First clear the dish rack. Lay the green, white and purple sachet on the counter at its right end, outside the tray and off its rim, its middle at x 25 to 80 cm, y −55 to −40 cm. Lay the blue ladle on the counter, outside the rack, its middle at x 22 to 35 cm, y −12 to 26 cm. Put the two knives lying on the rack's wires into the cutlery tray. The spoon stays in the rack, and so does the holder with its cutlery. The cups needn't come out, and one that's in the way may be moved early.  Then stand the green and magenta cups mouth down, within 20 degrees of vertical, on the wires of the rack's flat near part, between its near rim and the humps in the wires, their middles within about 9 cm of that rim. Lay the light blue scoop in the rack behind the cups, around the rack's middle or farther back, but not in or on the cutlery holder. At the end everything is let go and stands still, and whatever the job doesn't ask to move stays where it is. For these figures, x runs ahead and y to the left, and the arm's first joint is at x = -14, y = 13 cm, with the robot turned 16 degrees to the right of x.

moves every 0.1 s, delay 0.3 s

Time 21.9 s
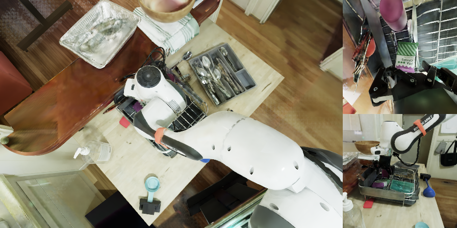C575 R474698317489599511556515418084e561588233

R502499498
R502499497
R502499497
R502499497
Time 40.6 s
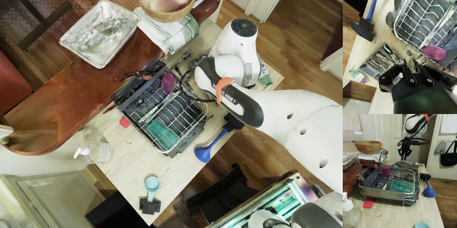C575 R535682337490599505404489524023e575573228

R466498479502513505500
R462498478502514505500
R469498480502511504500
R468498479502511504500
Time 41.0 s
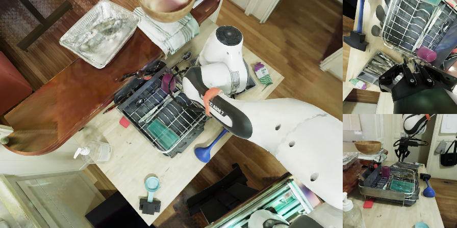C575 R525682333488599507407487534023e573573225

R467498479502513504500
R463498478502514505500
R470498481502511504500
R469501481502512504500
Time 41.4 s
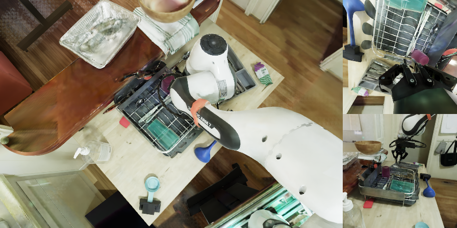C575 R513682328487599509412485545023e570573223

R468503481502513504500
R464505480502515504500
R472506485502511503500
R475517487503509503500
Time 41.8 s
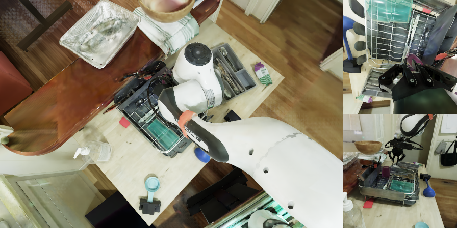C575 R501682322485598511420482558023e566573220

R478528490503507502500
R481532492502506502500
R485538493502504501500
R488538496502502502500
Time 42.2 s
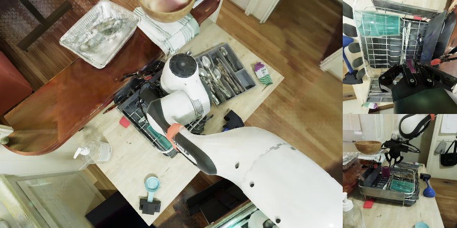C575 R493683318484598513427480565023e563573218

R491536498502501502500
R493532498
R494523498
R493518498501501503500
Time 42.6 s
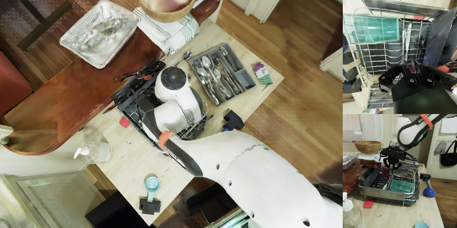C575 R489694316486598514429480567023e558578219

R493514498501500503500
R493513498501500503500
R493513498501500503500
R493513498500500503500
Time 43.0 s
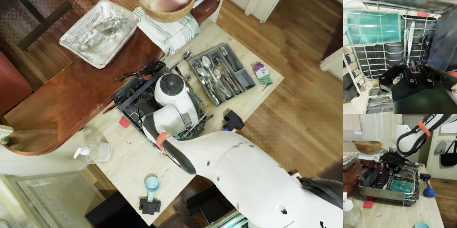C575 R488700315487598515429480568023e556580220

R493513499500500503500
R493513499501500503500
R493510501501500504500
R493508501501500504500
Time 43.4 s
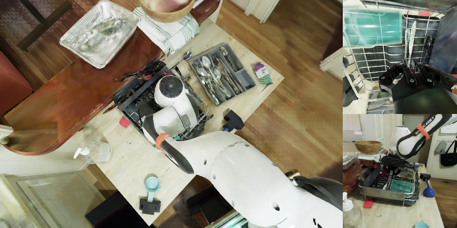C575 R488703315487598514429481568023e555582221

R494505501501500503500
R494503501501499503500
R494502501501499503500
R494502501501499503500
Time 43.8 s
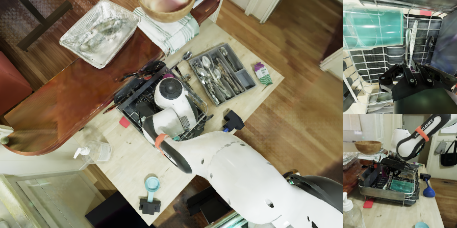C575 R488706314487598515430480568023e554583221

R496503501
R499502501
R501502501
hold
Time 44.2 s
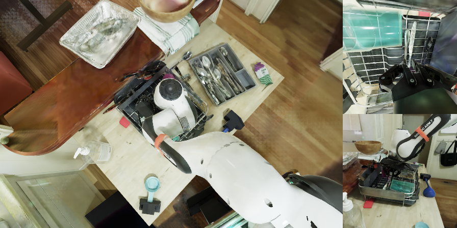C575 R487706314485598515430479568023e554583221

hold
hold
R500499498
R500499498
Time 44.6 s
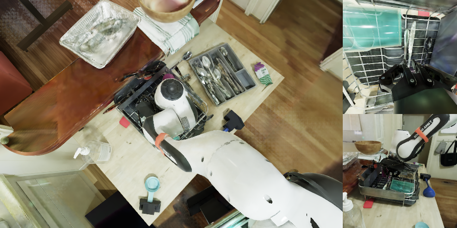C575 R486706315484597515430478568023e554583222

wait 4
R502506498
R503512498
R503517497
R503515498
R502515499
